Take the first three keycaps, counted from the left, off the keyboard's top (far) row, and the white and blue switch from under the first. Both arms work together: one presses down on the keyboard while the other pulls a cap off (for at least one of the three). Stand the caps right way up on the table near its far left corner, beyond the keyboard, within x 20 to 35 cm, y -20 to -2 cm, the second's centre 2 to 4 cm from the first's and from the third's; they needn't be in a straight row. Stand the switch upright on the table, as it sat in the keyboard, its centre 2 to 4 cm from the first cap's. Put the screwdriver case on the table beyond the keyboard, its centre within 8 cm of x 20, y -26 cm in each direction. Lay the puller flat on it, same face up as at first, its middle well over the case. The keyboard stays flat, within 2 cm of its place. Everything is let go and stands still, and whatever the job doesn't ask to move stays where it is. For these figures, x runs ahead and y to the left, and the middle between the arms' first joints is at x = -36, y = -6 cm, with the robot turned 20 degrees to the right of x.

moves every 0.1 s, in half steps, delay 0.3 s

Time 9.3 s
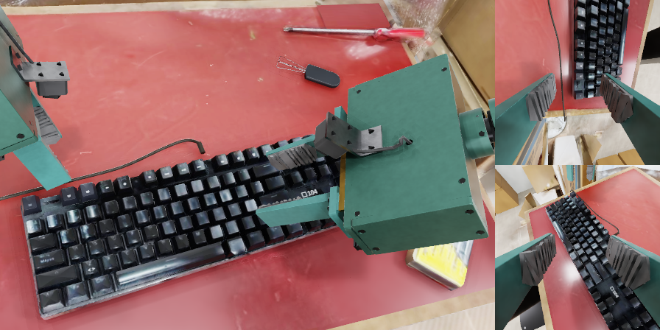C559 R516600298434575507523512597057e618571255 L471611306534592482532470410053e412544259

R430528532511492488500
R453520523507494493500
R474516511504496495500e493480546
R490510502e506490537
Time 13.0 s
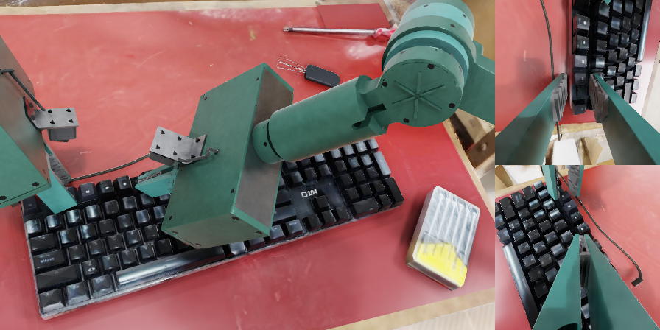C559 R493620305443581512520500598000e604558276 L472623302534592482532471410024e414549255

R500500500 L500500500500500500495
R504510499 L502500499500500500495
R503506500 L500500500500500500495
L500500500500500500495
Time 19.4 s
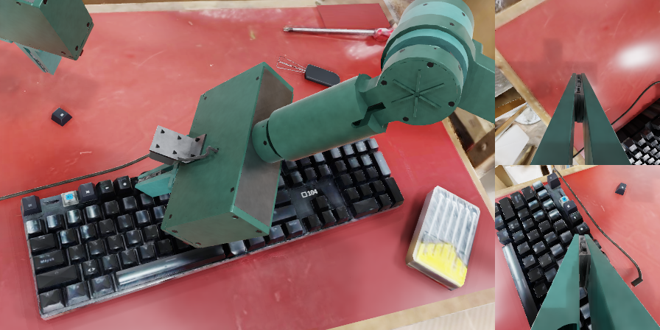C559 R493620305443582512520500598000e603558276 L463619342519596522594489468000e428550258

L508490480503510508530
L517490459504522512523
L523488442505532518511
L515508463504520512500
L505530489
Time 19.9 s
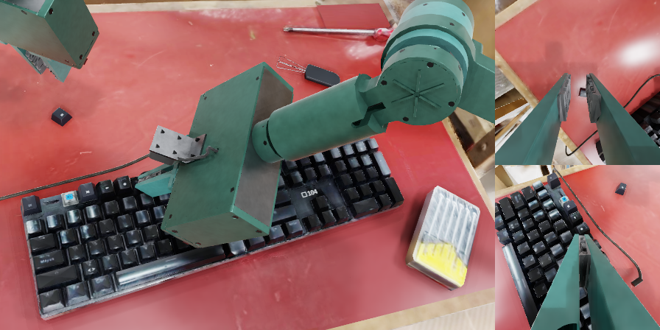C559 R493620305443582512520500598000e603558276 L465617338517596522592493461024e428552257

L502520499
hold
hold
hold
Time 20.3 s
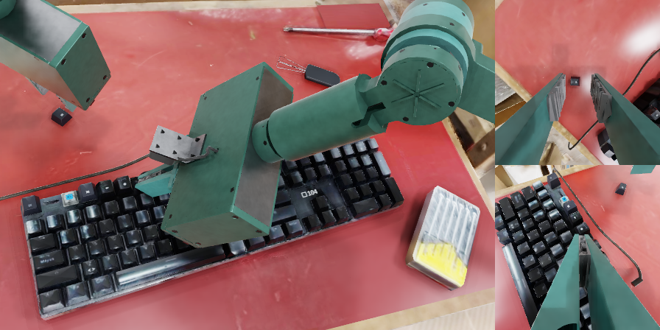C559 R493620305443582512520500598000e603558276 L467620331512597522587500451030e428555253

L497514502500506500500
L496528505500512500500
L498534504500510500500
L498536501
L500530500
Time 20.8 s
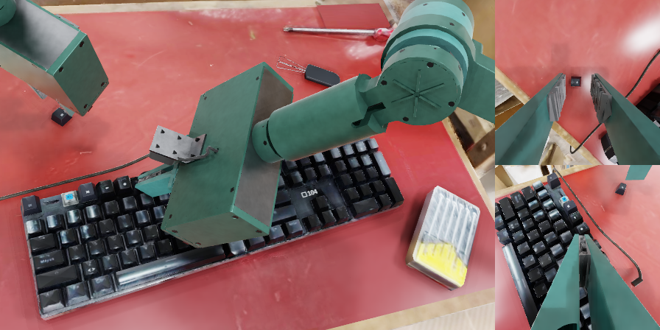C559 R493620305443582512520500598000e603558276 L467622332513597522586500448030e428555253

L500524500
L500512500
hold
hold
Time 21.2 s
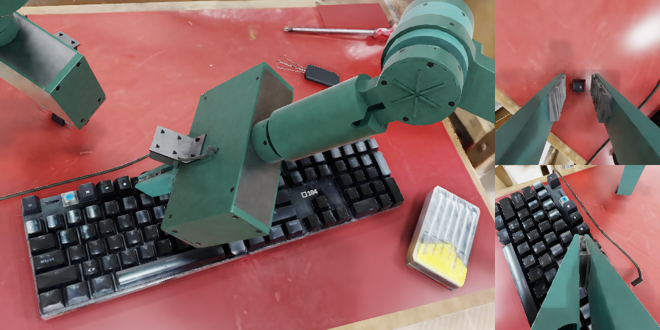C559 R493620305443582512520500598000e603558276 L466629333514597522584500446030e428555252

hold
L500500500500502500495
L500500500500500500495
L500500500500500500490
L500500500500500500490
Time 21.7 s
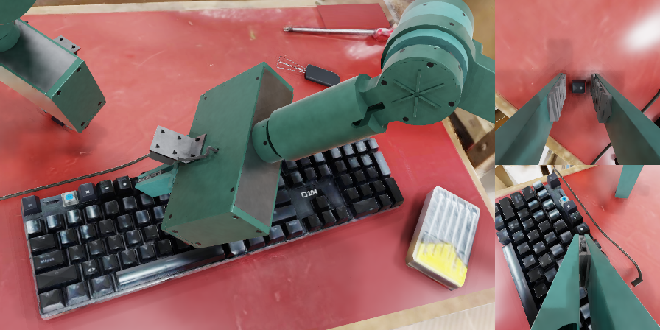C559 R493620305443582512520500598000e603558276 L466630333514597521584500445028e429555252

L500500500500500500490
L500500500500500500490
L500500500500500500491
L500500500500500500495
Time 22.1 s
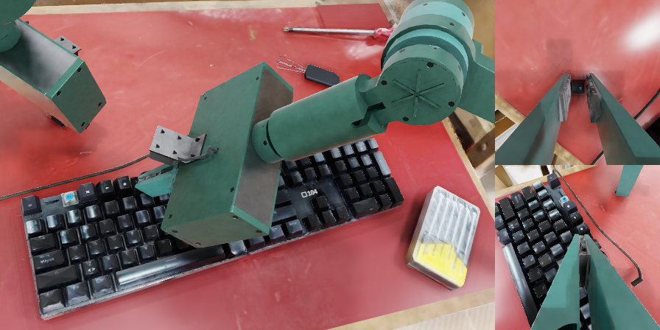C559 R493620305443582512520500598000e603558276 L466630333514597521584500445018e429555252

L500500500500500500495
L500500500500500500495
L500500500500500500505
hold
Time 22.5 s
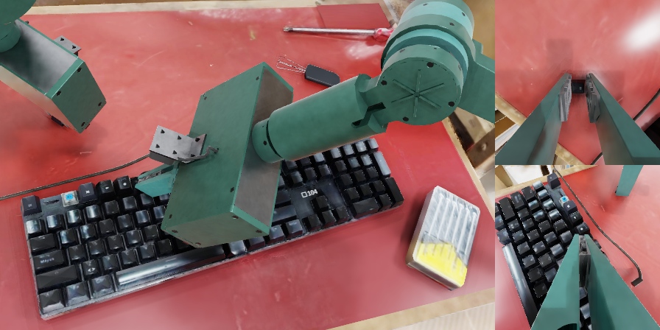C559 R493620305443582512520500598000e603558276 L466630333514597521584500445017e429555252

hold
L500488500
L500474500
L493472529502480499500
L487474558503462498500
L488496557504464499500
L490522546504470499500
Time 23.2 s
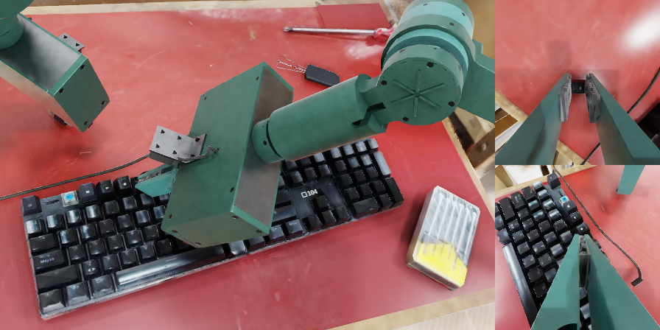C559 R493620305443582512520500598000e603558276 L466627334513597522587500451017e430554254

L497526524502486499500
L502522506
L501512502
hold
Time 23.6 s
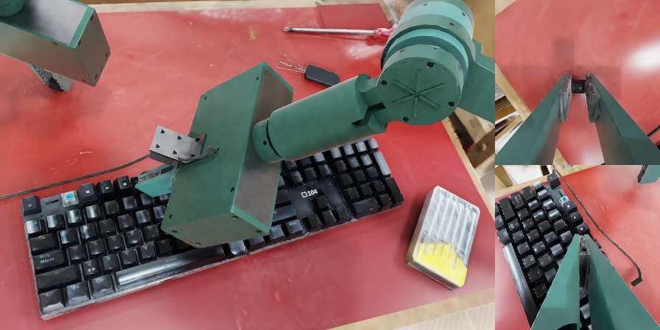C559 R493620305443582512520500598000e603558276 L463629344508596526596500470017e434551258

hold
hold
L502502499500500500514
L500500500500500500508
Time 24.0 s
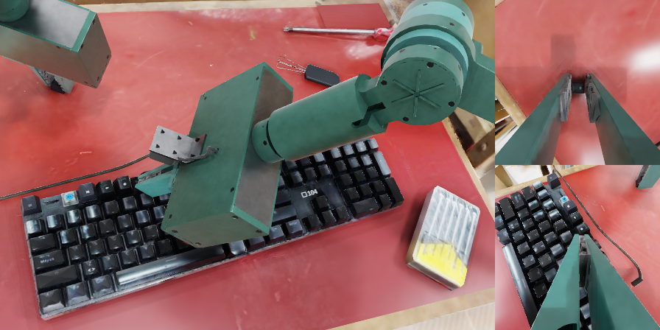C559 R493620305443582512520500598000e603558276 L464630345508596527596500470017e435551258

hold
hold
hold
hold
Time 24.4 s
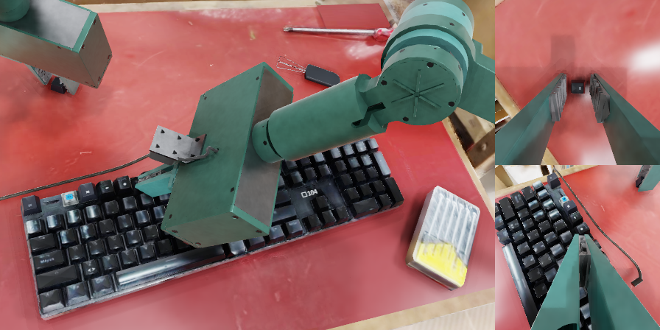C559 R493620305443582512520500598000e603558276 L464630345508596527595500470026e435551258

hold
L502488499
L499478498
L500452493500502500500
L502428489499506498500
L512444455491532494500
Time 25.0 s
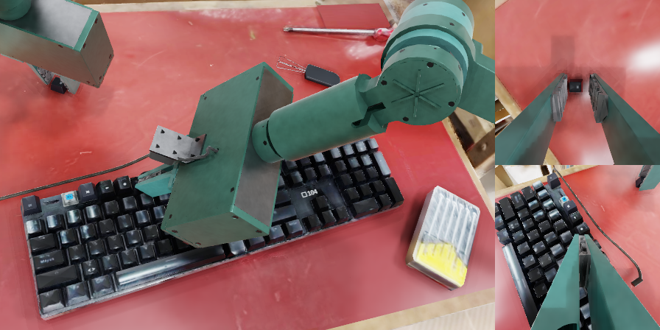C559 R493620305443582512520500598000e603558276 L465627344509596527595500469026e434551258

L523466421485558489500
L525482410484562487500
L527492406483562485500
L530492406483564485500
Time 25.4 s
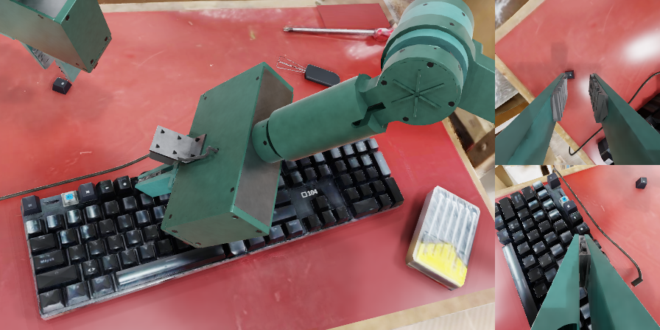C559 R493620305443582512520500598000e603558276 L468615335519597518585493447026e429551258

L526492408484564487500
L523506421486552488500
L520520435489540491500
L513526462495520496500
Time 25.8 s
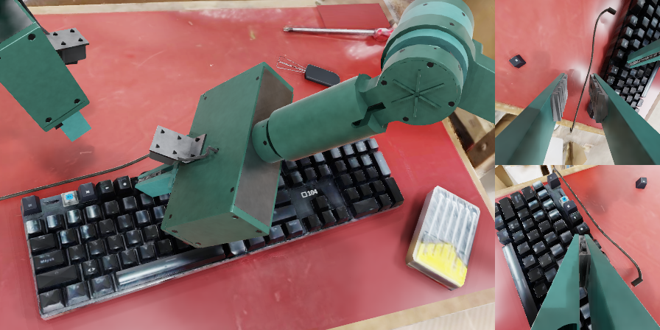C559 R493620305443582512520500598000e603558276 L474614317531595496554479418026e424552256

L504526485
L501516494
L500504500
hold
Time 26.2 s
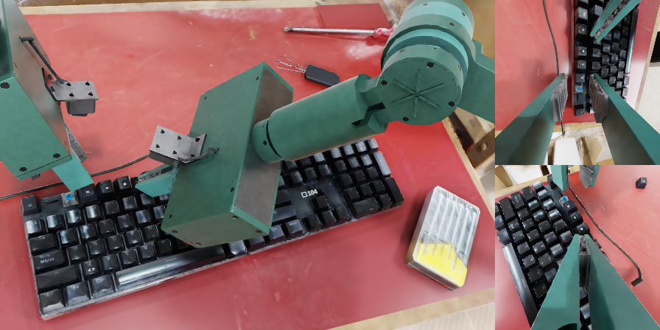C559 R493620305443582512520500598000e603558276 L476618305533593483532472410026e425552255

hold
hold
L500510497
L502520496
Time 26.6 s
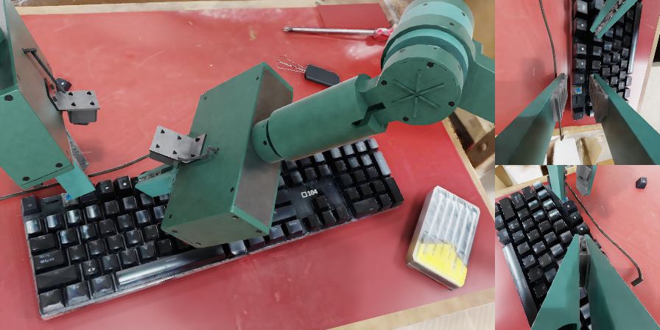C559 R493620305443582512520500598000e603558276 L476619305533593482532471410026e425553255

L501520494
L503518493
L500510497
hold
hold
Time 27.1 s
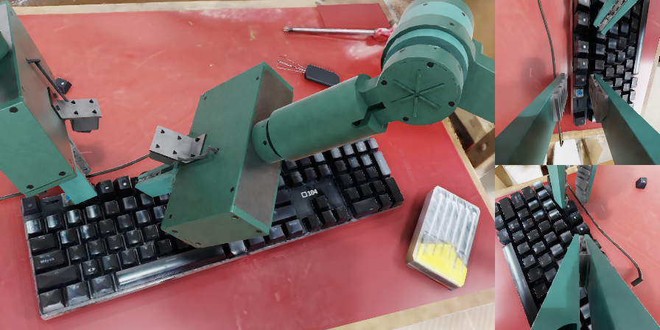C559 R493620305443582512520500598000e603558276 L477623304533593483532472410026e425554254

hold
L499500498
L498500497
hold
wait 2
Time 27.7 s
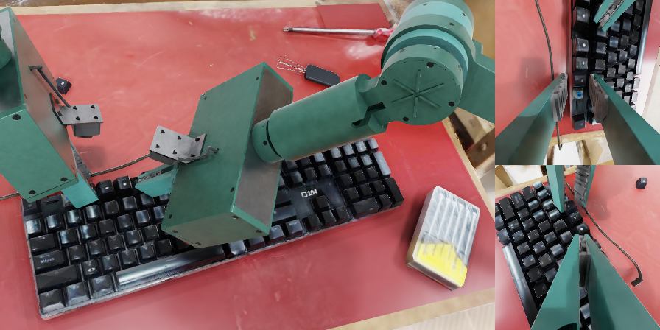C559 R493620305443582512520500598000e603558276 L477623304533593483532472409026e425554253

hold
L500500500498500501495
L500502500498500501495
L500500500500500500495
L500500500500500500495
L500502500500500500495
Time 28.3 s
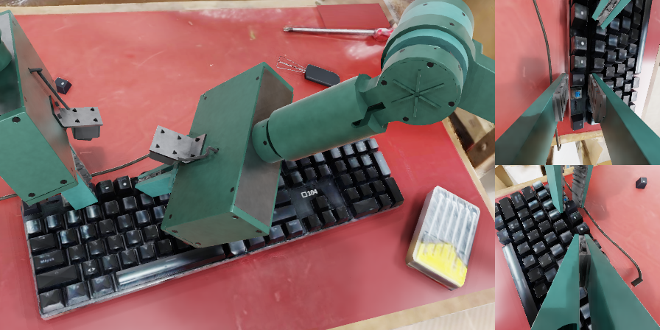C559 R493620305443582512520500598000e603558276 L477623304533593482532471410022e425554253

L500502500500500500495
L500500500500500500495
L500500500500500500495
L500500500500500500509
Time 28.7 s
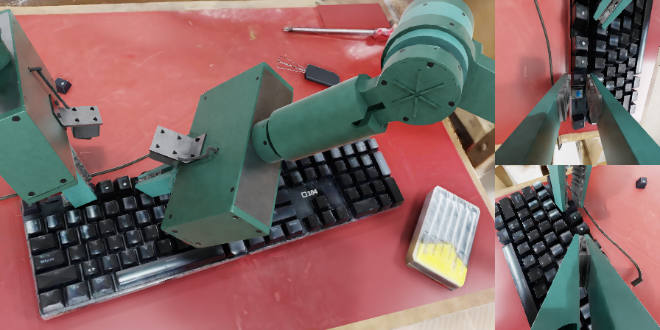C559 R493620305443582512520500598000e603558276 L477623304533593482532471410019e425554253

hold
L500500500504500502490
L500500500508500501490
L499498498515500504490
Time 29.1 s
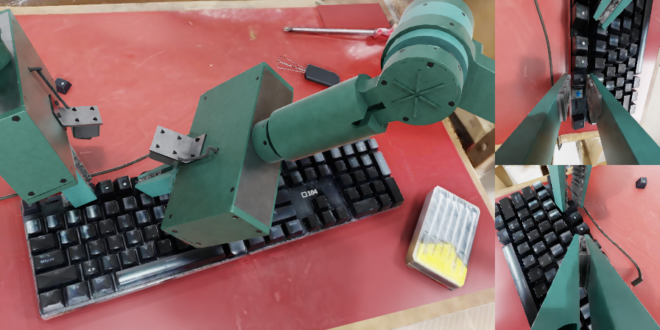C559 R493620305443582512520500598000e603558276 L477623304533593482532471410019e425555253

L500496500523500508490
L499498498527500511490
L500498497527500511490
L499498498528500509490
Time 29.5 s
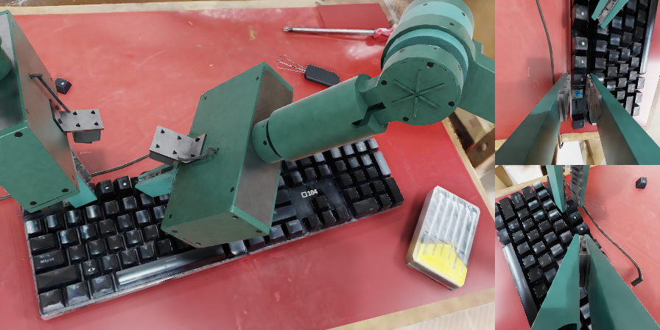C559 R493620305443582512520500598000e603558276 L477623304529595492533483407019e423558248

L499496498531500510490
L500494497532498512490
L500496497532498512490
L500496497531500510490
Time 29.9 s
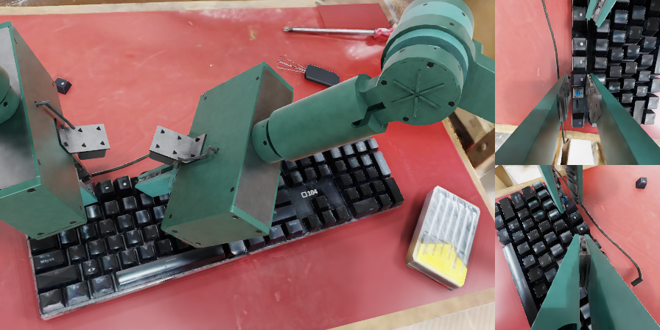C559 R493620305443582512520500598000e603558276 L477622303522597514533506406019e420563239

L500496497528500509490
L500496497530500511490
L502496496531500510490
L501496494530500511490
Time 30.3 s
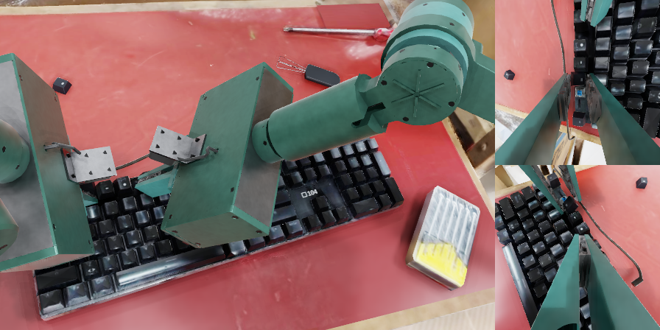C559 R493620305443582512520500598000e603558276 L477622303515593533532527409019e418567230

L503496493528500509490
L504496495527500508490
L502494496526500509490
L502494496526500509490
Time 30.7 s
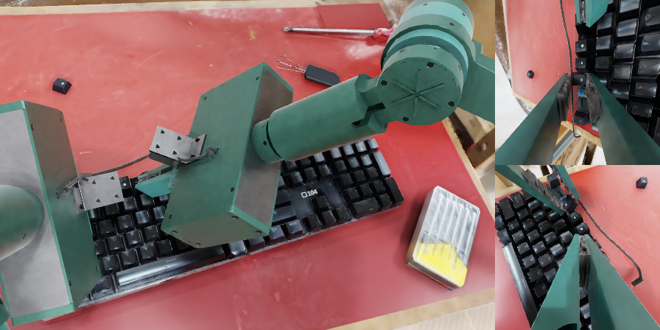C559 R493620305443582512520500598000e603558276 L477621303507583556528552419019e418570219

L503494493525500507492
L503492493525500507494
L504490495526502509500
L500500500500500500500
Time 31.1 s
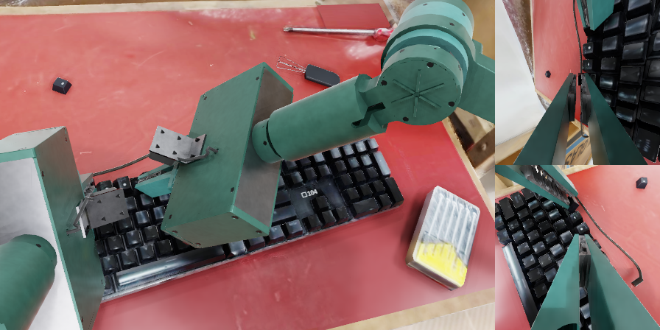C559 R493620305443582512520500598000e603558276 L477620303501571571525568431001e418572212

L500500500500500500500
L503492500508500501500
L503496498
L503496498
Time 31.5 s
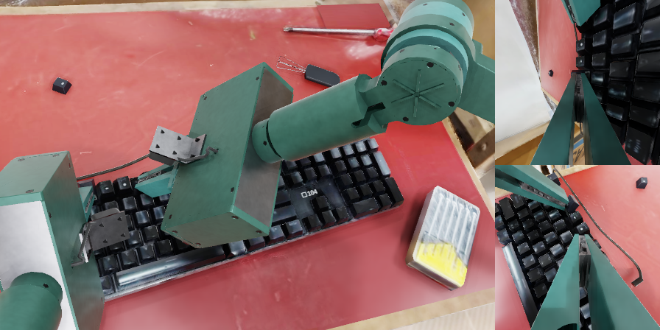C559 R493620305443582512520500598000e603558276 L477620303499565576522574436000e418573209

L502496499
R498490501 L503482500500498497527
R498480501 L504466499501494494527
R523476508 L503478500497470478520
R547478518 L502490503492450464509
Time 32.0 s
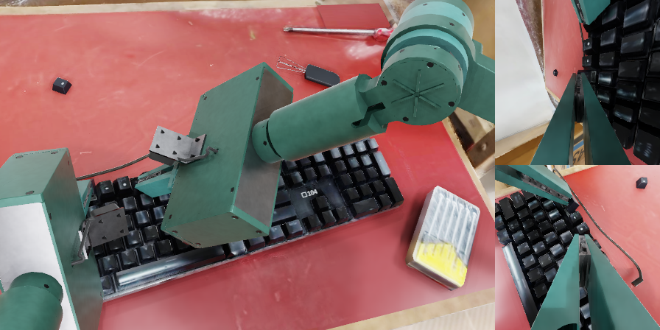C559 R494620305444582511520500598000e605558277 L476618303498564577522576438007e420573208

R548496520 L507494503491438455500
R541510517 L507496503490430451500
R522514511e525506512 L508494504491430448500
R505518504e510500508 L511494505491430448500
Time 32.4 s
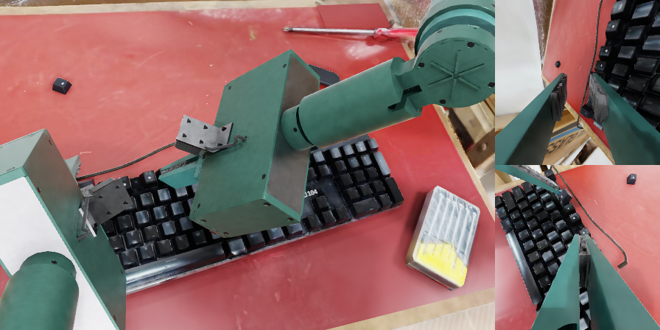C559 R501617308444582512520499598000e610560278 L476615304488568572558564449027e431574208

R497508502 L508496504489430449500
R497502502 L509494503489430449500
R500500500 L500500500500500500500
R500500500 L500500500500500500500
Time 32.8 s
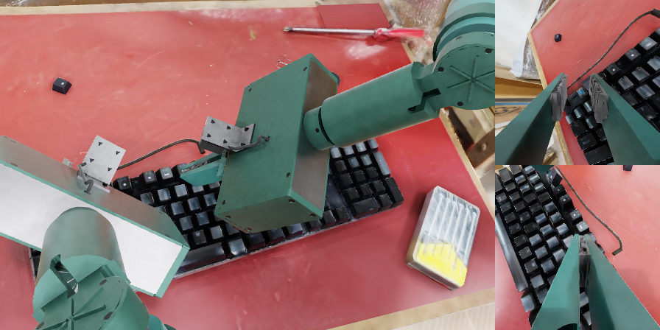C559 R505620309445583512520500598000e614562280 L476616304481580557595530488027e447574208

R497494500 L499502496497476485500
R496488501 L504494502500492493500
R498494501
hold
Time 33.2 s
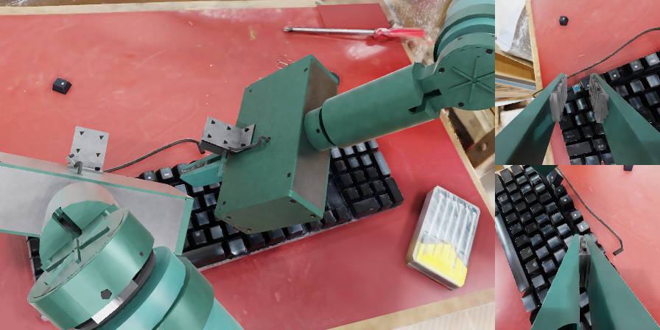C559 R505620309444582512520500598000e614562280 L477616304481583552597522500027e453573209

hold
R498498501
L500500503499492496500
L498502504498482490500
L496504505497468478500e498496528
L499504508495456469500e496494537
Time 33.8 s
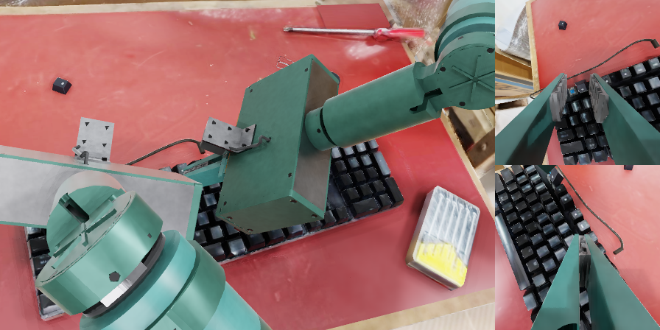C559 R505620309445583511520500598000e614562280 L477616304482584551598519504027e455573211

R500502500 L496504508494464477500
L499502508497478485500
L502502503500490493500e488500514
L503498500e484500511
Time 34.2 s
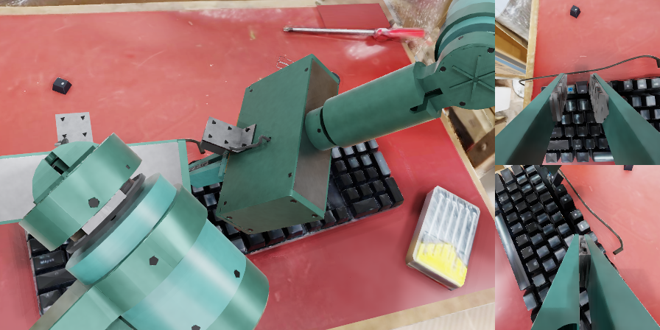C559 R505620309445582511520500598000e614562280 L476617305484589543595503530027e455572215

hold
hold
hold
L500504503
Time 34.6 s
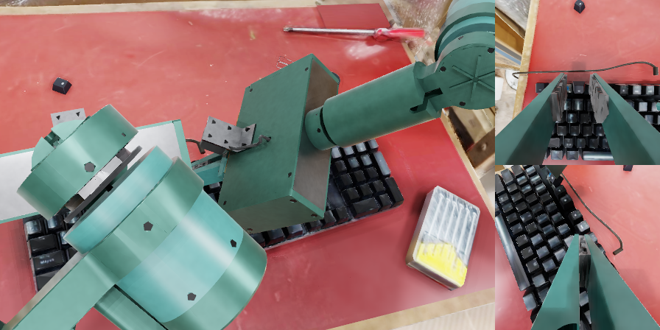C559 R505620309445582512520500598000e614562280 L477617305485589542594500534027e455571217

L498506504
R500502500 L498510504e474500515
L499512506e468500520
L497510507
L499508506
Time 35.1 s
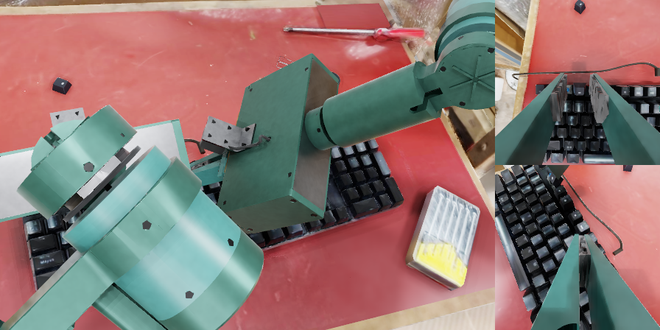C559 R505620309444582512520500598000e614562280 L477618306485589542594500534027e454571218

L500504503
Le479498515
R500502500 Le474498518
hold
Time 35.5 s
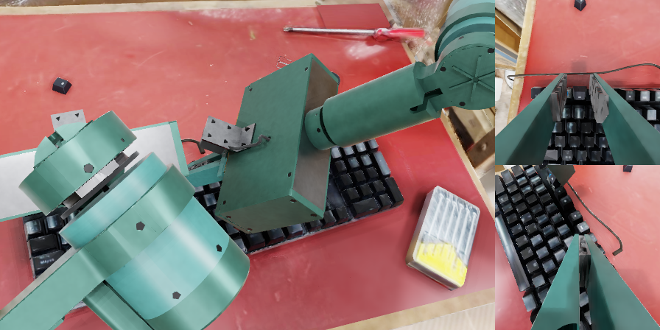C559 R505620309444582512520500598000e614562280 L476620307485589542594500534027e449571220

hold
hold
hold
hold
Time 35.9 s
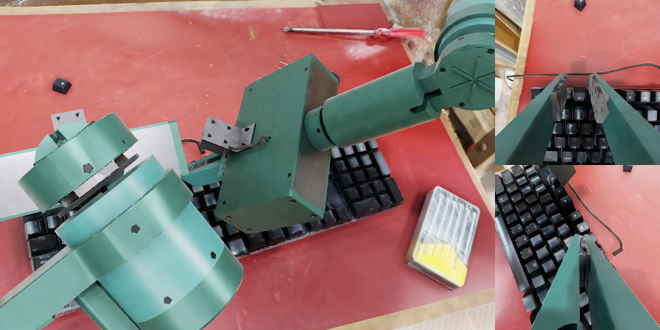C559 R505620309444582512520500598000e614562280 L476620307485589542594500534027e447571222

L502500499500500500491
L504502499500500500491
L503502500500500500485
L500500500500500500486e492498506
